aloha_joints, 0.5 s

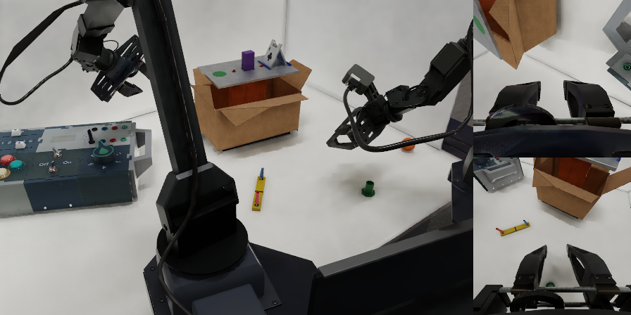R joints 48 -5 69 39 -25 -29, 241 -98 112, 64 36 -68, 54 -84 7, 40. L joints 12 19 12 -63 47 37, 511 262 188, 52 -56 -65, -4 74 -67, 29. Camera -395 415 586, 76 -33 -56, -39 -92 0
[0.209, 0.327, 0.215, -1.097, 0.824, 0.644, 0.43, 0.842, -0.095, 1.209, 0.675, -0.428, -0.500, 0.60]

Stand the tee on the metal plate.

[0.209, 0.327, 0.215, -1.097, 0.824, 0.644, 0.42, 0.783, -0.118, 1.324, 0.335, -0.274, -0.280, 0.61]
